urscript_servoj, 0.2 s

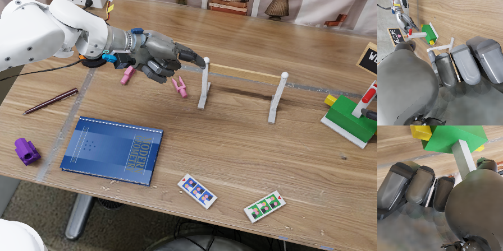R joints -36 -67 -47 -98 18 -13 -16, 645 -293 117, 40 56 -73, -82 57 -2, 51, tips -49 -133 237, -46 -194 236, -11 -138 135, 9 -142 131, 21 -151 119. L joints -23 78 87 -108 -73 33 -22, 541 138 291, -25 -94 -23, 53 6 -85, 31, tips -53 151 229, -53 191 229, -18 148 133, 0 151 127, 13 162 117. Camera 28 57 903, 51 11 -86, 20 -98 0
servoj([-0.6213, -1.1704, -0.8195, -1.7127, 0.3115, -0.2245, -0.2794]) # right
rq_move(118) # right
set_thumb([-0.049, -0.133, 0.237]) # right
set_index([-0.046, -0.194, 0.236]) # right
set_middle([-0.011, -0.138, 0.135]) # right
set_ring([0.009, -0.142, 0.131]) # right
set_little([0.021, -0.151, 0.119]) # right
servoj([-0.4076, 1.3584, 1.5205, -1.8868, -1.2752, 0.5807, -0.3927]) # left
rq_move(172) # left
set_thumb([-0.053, 0.151, 0.229]) # left
set_index([-0.053, 0.191, 0.229]) # left
set_middle([-0.018, 0.148, 0.133]) # left
set_ring([0.000, 0.151, 0.127]) # left
set_little([0.013, 0.162, 0.117]) # left

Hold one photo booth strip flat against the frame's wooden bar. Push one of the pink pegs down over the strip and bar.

servoj([-0.6886, -1.2683, -0.7974, -1.8095, 0.3479, -0.2217, -0.3250]) # right
rq_move(112) # right
servoj([-0.3621, 1.4030, 1.5240, -1.9786, -1.2390, 0.4770, -0.2140]) # left
rq_move(173) # left
